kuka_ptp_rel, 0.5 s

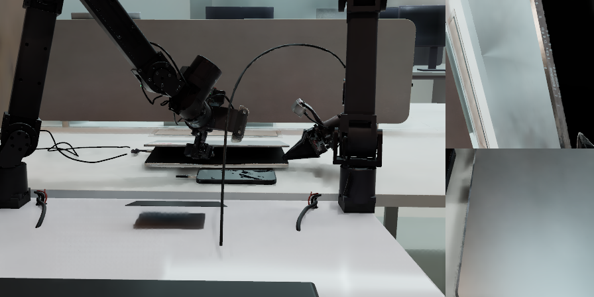R joints -13 107 50 -45 -60 -106, 270 -212 27, 5 86 -50, 100 -6 -1, 0. L joints -65 103 50 14 -39 66, 283 -45 75, 80 -29 -53, -49 19 -85, 88. Camera -886 -97 292, 98 3 -21, 3 -100 0

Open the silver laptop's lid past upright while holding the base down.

R: PTP_REL {A1 -0.03, A2 1.38, A3 -1.06, A4 3.05, A5 -0.05, A6 0.55}
L: PTP_REL {A1 0.82, A2 -2.84, A3 2.82, A4 -5.37, A5 0.62, A6 0.74}
